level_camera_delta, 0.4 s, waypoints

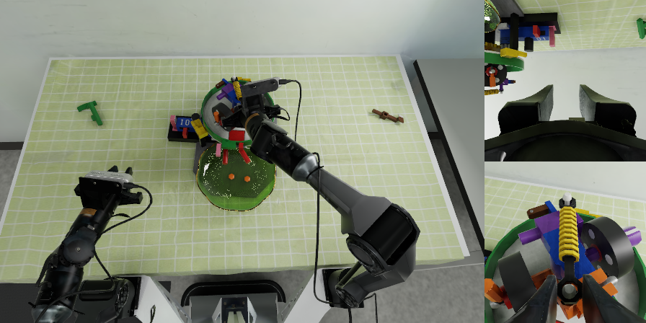R 25 631 440, -19 60 77, 96 -3 26, 18. L -268 650 258, 12 42 90, -99 0 13, 28. Camera 868, 3 91 41, 100 -3 0

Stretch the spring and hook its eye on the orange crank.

R500496496499501501482 L500501499499500500501
